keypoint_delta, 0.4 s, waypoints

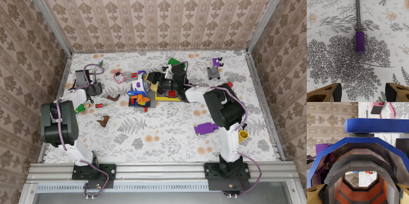R -51 820 575, -92 25 31, 26 97 0, 64. L -356 882 585, -10 78 62, 98 -1 18, 44. Camera 948, -3 87 49, 100 3 0

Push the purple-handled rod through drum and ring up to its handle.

R500500500510539499489461500 L504512516486492510495491507
